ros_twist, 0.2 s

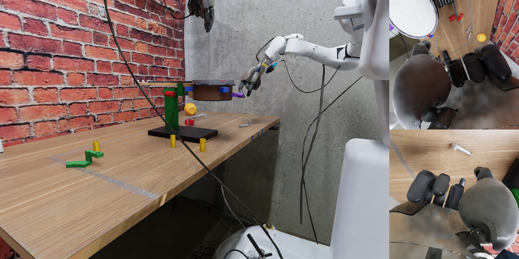R 415 -300 167, -14 24 -96, -78 57 25, 30, tips -66 -143 229, -61 -180 228, -30 -140 134, -6 -137 139, 10 -146 127. L 479 18 440, 8 3 -100, 42 -91 0, 33, tips -60 149 218, -59 192 219, -28 153 120, -7 157 116, 12 161 110. Camera 28 820 242, 52 -83 -22, -85 -53 0

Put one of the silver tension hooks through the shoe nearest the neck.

right_twist: {linear: {x: 0.034, y: 0.038, z: -0.132}, angular: {x: -0.46, y: -0.35, z: 0.29}}
right_gripper: {position: 0.032}
right_thumb: {thumb_x: 0.000, thumb_y: 0.000, thumb_z: 0.000}
right_index: {index_x: 0.000, index_y: 0.000, index_z: 0.000}
right_middle: {middle_x: 0.000, middle_y: 0.000, middle_z: 0.000}
right_ring: {ring_x: 0.000, ring_y: 0.000, ring_z: 0.000}
right_little: {little_x: 0.000, little_y: 0.000, little_z: 0.000}
left_twist: {linear: {x: -0.033, y: -0.021, z: -0.006}, angular: {x: 0.31, y: -0.54, z: 0.03}}
left_gripper: {position: 0.035}
left_thumb: {thumb_x: 0.000, thumb_y: 0.000, thumb_z: 0.000}
left_index: {index_x: 0.000, index_y: 0.000, index_z: 0.000}
left_middle: {middle_x: 0.000, middle_y: 0.000, middle_z: 0.000}
left_ring: {ring_x: 0.000, ring_y: 0.000, ring_z: 0.000}
left_little: {little_x: 0.000, little_y: 0.000, little_z: 0.000}
